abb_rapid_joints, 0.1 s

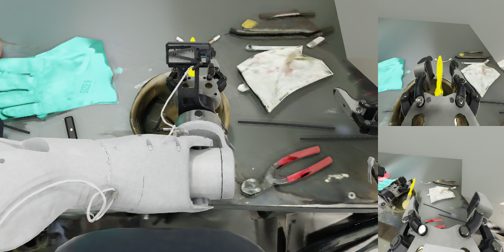R joints -81 -43 121 -130 -27 1 63, 459 -352 259, 94 24 -25, 25 -97 1, 120. L joints 151 104 -141 -82 -103 44 61, 566 -98 138, 97 -4 -24, -2 -99 10, 39. Camera 147 -7 875, 36 -9 -93, -4 -100 8
T_ROB_R: MoveAbsJ [-80.6,-42.6,121.0,-130.2,-26.8,1.1,62.6], vmax, fine, tool0;
T_ROB_R: g_MoveTo 120.2;
T_ROB_L: MoveAbsJ [151.1,104.5,-141.1,-81.6,-103.4,44.2,60.7], vmax, fine, tool0;
T_ROB_L: g_MoveTo 39.3;

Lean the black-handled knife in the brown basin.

T_ROB_L: MoveAbsJ [149.4,103.9,-142.3,-83.1,-104.2,44.9,61.1], vmax, fine, tool0;
T_ROB_L: g_MoveTo 40.4;
